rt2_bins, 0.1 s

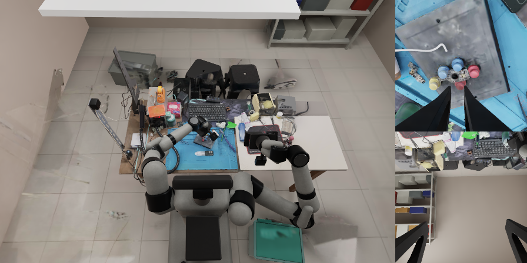R 274 -253 421, 78 -1 -62, 1 100 -1, 89. L 488 -28 38, 0 1 -100, -68 73 1, 15. Camera -186 15 1228, 51 -1 -86, -1 -100 0

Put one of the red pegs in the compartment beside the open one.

0 128 128 128 128 128 128 3 128 128 128 127 128 128 208
